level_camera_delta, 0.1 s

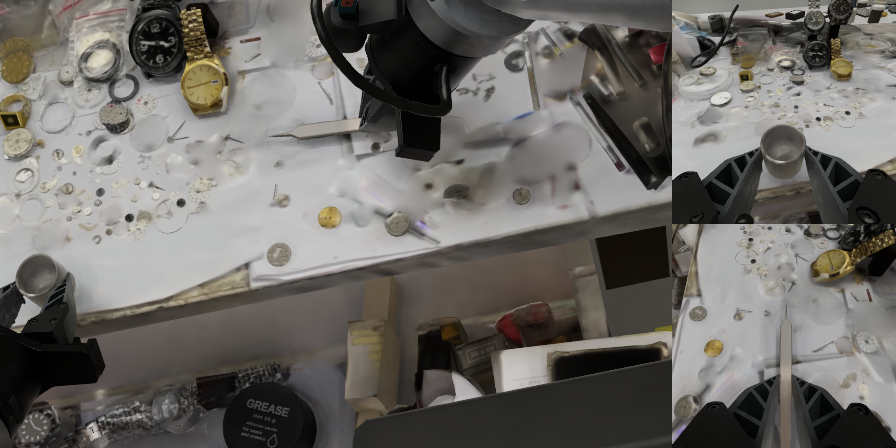R -190 836 461, -57 82 0, 0 0 100, 8. L -422 824 344, 3 56 82, 100 1 -4, 32. Camera 854, -23 89 40, 97 25 0

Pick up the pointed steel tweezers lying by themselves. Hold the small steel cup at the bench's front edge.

R507486499501500500492 L531489466499500500488
